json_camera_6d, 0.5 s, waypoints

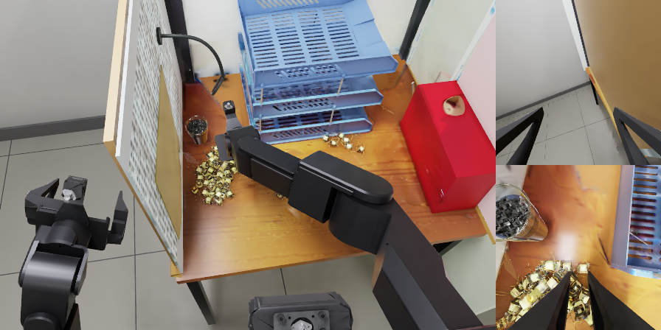R -36 -46 1064, -14 5 99, 96 -23 15, 24. L -267 45 678, -3 -62 79, 95 21 21, 99. Camera 931, 0 -51 -86
{"right": {"position": [-0.036, -0.046, 1.064], "rotation": [-0.238, -0.971, 0.013, 0.961, -0.233, 0.147], "gripper": 0.024}, "left": {"position": [-0.267, 0.045, 0.678], "rotation": [0.299, -0.758, -0.581, 0.954, 0.215, 0.210], "gripper": 0.099}}

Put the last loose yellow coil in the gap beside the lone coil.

{"right": {"position": [-0.030, -0.054, 1.061], "rotation": [-0.241, -0.971, -0.009, 0.961, -0.240, 0.137], "gripper": 0.025}, "left": {"position": [-0.267, 0.045, 0.678], "rotation": [0.299, -0.758, -0.581, 0.954, 0.215, 0.210], "gripper": 0.099}}
